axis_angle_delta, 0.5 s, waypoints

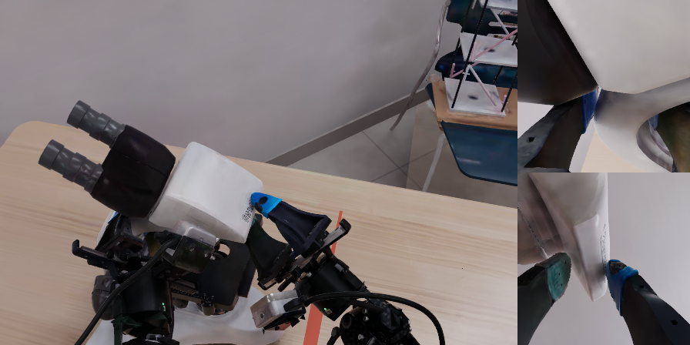R 366 89 290, 36 82 45, 6 -50 86, 25. L 349 224 262, 91 41 1, 28 -62 -73, 29. Camera -4 -9 798, 63 15 -76, 23 -97 0

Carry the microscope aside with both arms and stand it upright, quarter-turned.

right position: -0.8 0.6 -0.5; rotation: -0.01 0.39 0.92 2.9; gripper: 0.0
left position: 0.2 -0.2 0.3; rotation: 0.90 -0.21 -0.37 1.7; gripper: 0.0
